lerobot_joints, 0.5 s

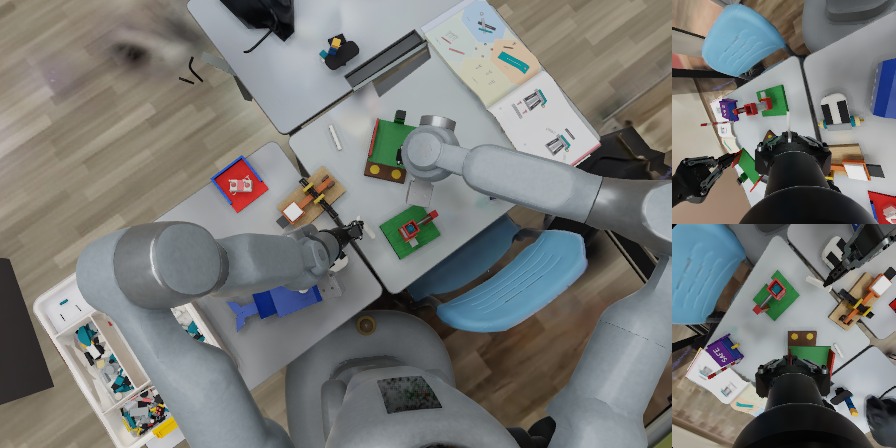R joints 40 59 -84 94 -12 6 -68, 533 -120 150, 24 -8 -97, 31 95 0, 5. L joints 121 76 -51 -119 -9 16 -9, 407 12 100, 33 -46 -83, -16 84 -53, 7. Camera 257 85 1165, 14 -2 -99, -10 -100 0
{"right_j1.pos": 39.7, "right_j2.pos": 58.6, "right_j3.pos": -83.7, "right_j4.pos": 93.6, "right_j5.pos": -12.2, "right_j6.pos": 6.2, "right_j7.pos": -68.2, "right_grip.pos": 5, "left_j1.pos": 120.7, "left_j2.pos": 75.7, "left_j3.pos": -50.5, "left_j4.pos": -118.5, "left_j5.pos": -8.8, "left_j6.pos": 16.2, "left_j7.pos": -8.7, "left_grip.pos": 7}

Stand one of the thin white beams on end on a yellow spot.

{"right_j1.pos": 39.7, "right_j2.pos": 58.6, "right_j3.pos": -83.7, "right_j4.pos": 93.6, "right_j5.pos": -12.2, "right_j6.pos": 6.2, "right_j7.pos": -68.2, "right_grip.pos": 0, "left_j1.pos": 123.3, "left_j2.pos": 77.8, "left_j3.pos": -48.5, "left_j4.pos": -116.5, "left_j5.pos": 11.7, "left_j6.pos": 26.9, "left_j7.pos": -6.6, "left_grip.pos": 0}
